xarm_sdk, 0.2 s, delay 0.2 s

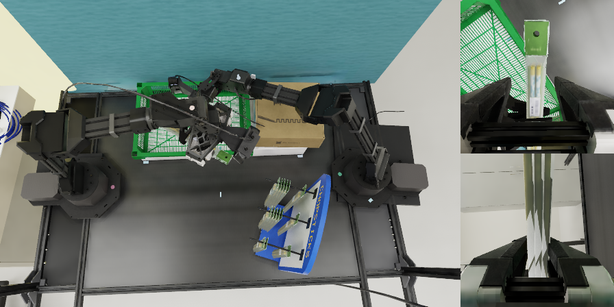R 74 119 231, -85 52 -13, 10 -8 -99, 15. L 39 36 268, 0 -4 -100, -86 51 -2, 47. Camera -251 1 1032, 33 -1 -95, -4 -100 0
right.set_servo_cartesian([73.8, 119.1, 231.5, -97.4, 0.7, 58.6])
right.set_gripper_position(221)
left.set_servo_cartesian([38.9, 35.8, 267.8, -178.9, -1.8, -120.8])
left.set_gripper_position(712)

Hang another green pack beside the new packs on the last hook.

right.set_servo_cartesian([74.1, 119.2, 231.6, -97.5, 0.7, 58.6])
right.set_gripper_position(175)
left.set_servo_cartesian([40.8, 41.0, 251.1, -180.0, 0.0, -121.2])
